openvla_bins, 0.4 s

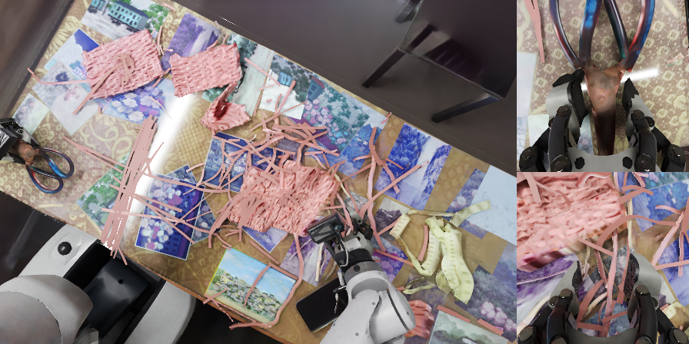R 189 105 827, -13 -63 76, 82 -50 -28, 52. L -553 -48 858, 49 41 77, -60 80 -5, 41. Camera 879, 0 -5 -100

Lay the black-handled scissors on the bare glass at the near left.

128 128 129 128 128 128 109 128 128 130 128 128 128 57
